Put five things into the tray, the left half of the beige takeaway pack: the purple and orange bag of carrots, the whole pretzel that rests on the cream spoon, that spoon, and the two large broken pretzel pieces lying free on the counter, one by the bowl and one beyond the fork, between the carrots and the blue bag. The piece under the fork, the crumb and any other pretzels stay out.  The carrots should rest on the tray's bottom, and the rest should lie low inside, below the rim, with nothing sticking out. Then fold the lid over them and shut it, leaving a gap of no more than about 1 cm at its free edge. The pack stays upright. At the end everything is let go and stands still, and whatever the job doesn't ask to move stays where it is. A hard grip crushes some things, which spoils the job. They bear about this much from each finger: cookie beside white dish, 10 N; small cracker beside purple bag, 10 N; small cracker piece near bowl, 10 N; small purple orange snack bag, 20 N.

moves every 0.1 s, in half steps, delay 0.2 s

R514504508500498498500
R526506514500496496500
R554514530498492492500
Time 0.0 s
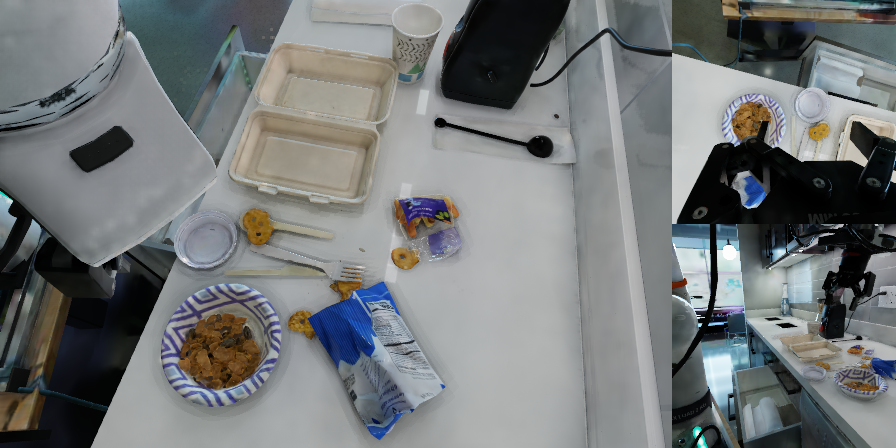C563 R455575289473595513499486599085e361490313

R578518540498490488500
R606524556496484482500
R626528563496480478500
R638528569496476476500
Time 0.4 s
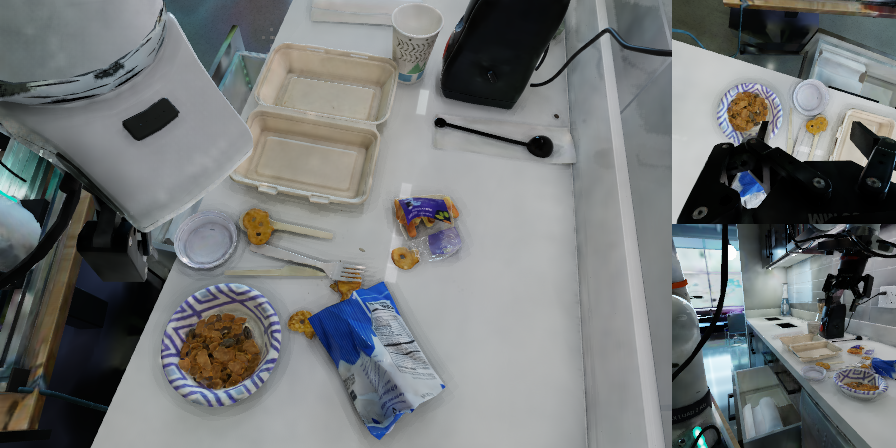C563 R463578293477597510494489599085e364491314

R642530569496474474500
R642528567496472474500
R642528565496472474500
R630524557498476476500
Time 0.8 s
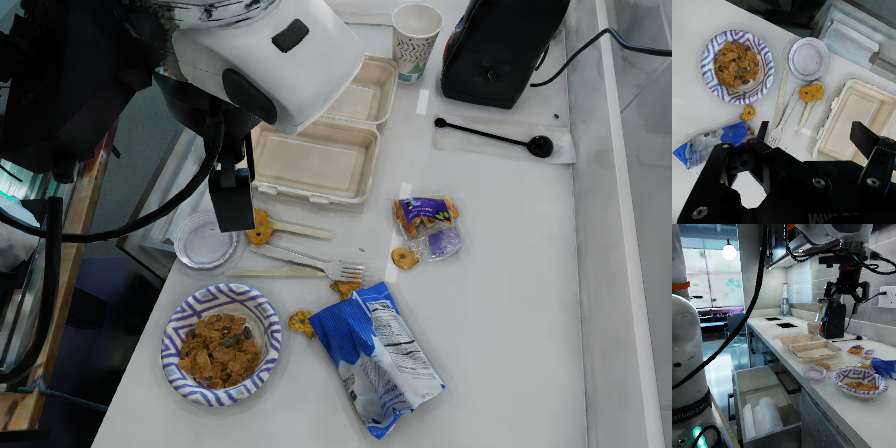C563 R482582304489599504480494598085e372492316

R618522550498480480500
R596516538498484486500
R580510530500488490500
R562504520500490492500
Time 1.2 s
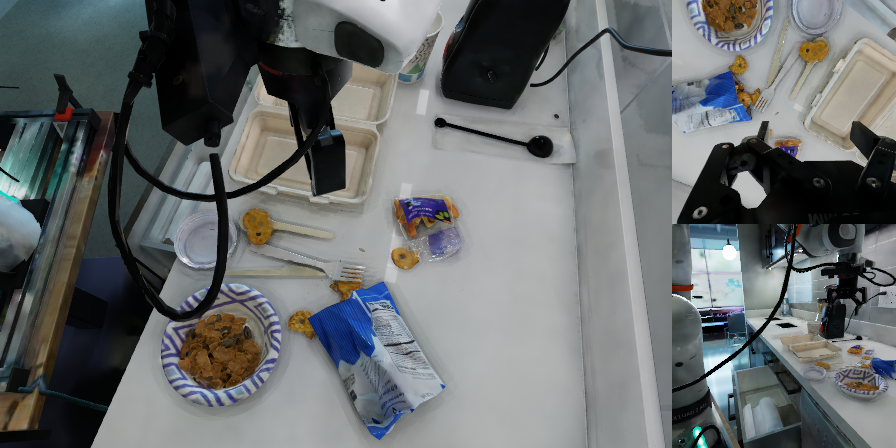C563 R497587313499600501470499595085e380495318

R548500512500492494500
R534498506500494496500
R526496504
R522496502
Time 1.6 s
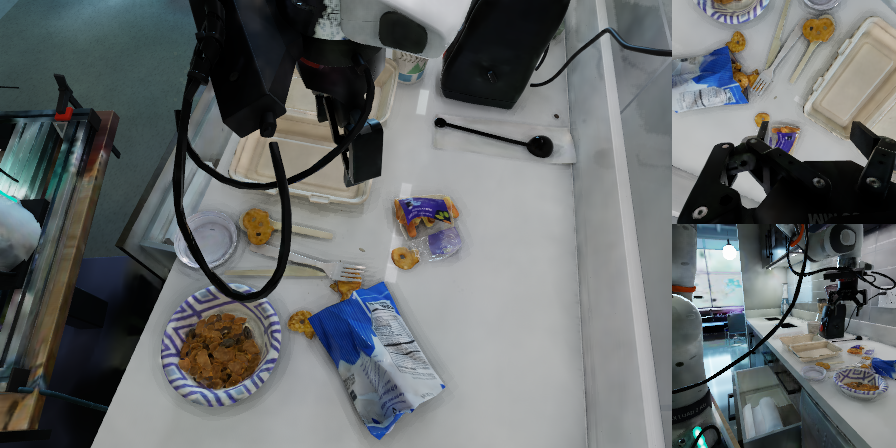C563 R503588316501600500467500595085e384496319

R518496502
R516496502
R516496502
R514496502
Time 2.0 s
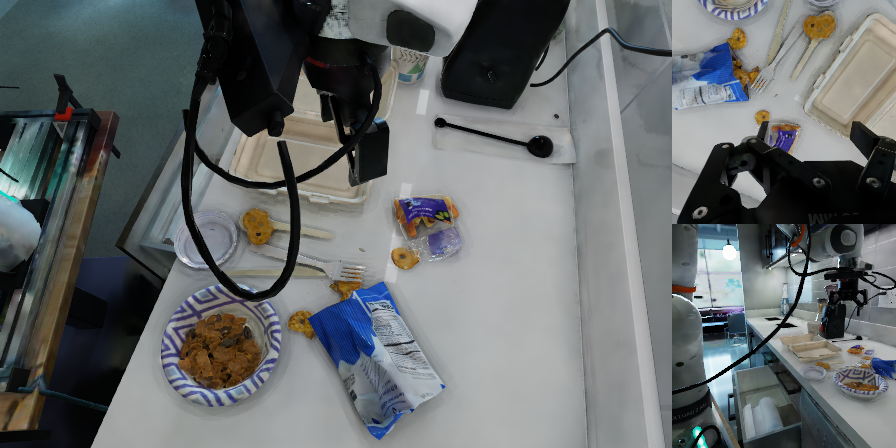C563 R504588316502600500467500594085e385497319

R510498502
R506500502
hold
hold
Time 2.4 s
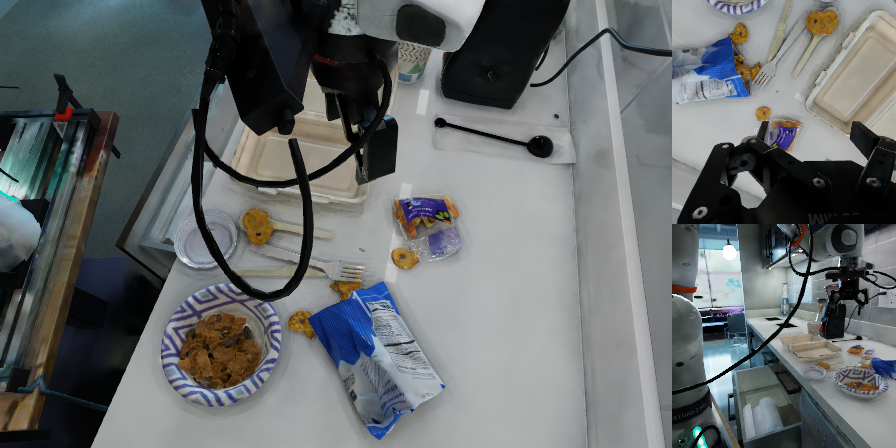C563 R505587316502600500466501594085e386497319

hold
hold
R508506502502492500500
R518514502502482500500
R532526502500468500500
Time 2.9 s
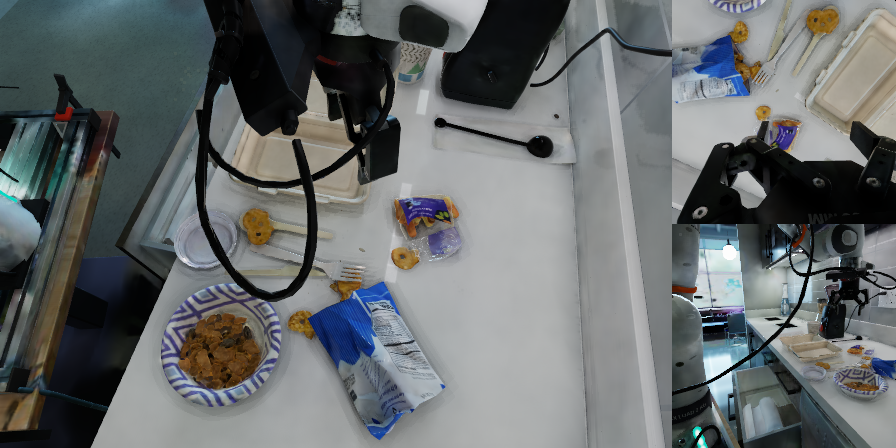C563 R506588316502600501465500594085e387498319

R542536500500456500500
R554544500498440500500
R560548498498428500500
R562546498498422502500
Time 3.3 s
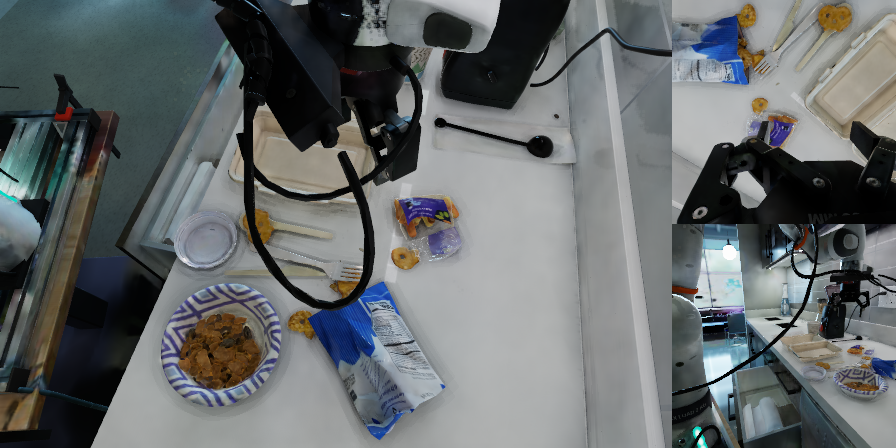C563 R510592317502600501446500584085e391500319

R564544496498418502500
R562542496498416502500
R560540494498416502500
R560540494498416502500
